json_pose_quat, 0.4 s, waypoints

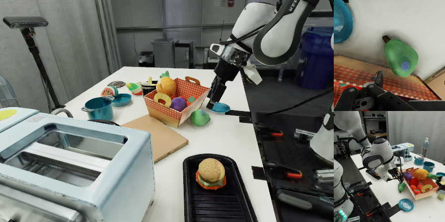R 408 -64 104, 36 3 -93, -5 100 2, 88. Camera 386 580 431, 24 -84 -49, -97 -26 -4
{"arm": {"position": [0.408, -0.064, 0.104], "rotation": [0.186, -0.021, 0.982, 0.012], "gripper": 0.088}}

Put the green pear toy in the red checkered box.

{"arm": {"position": [0.416, -0.070, 0.103], "rotation": [0.189, -0.021, 0.982, 0.002]}}
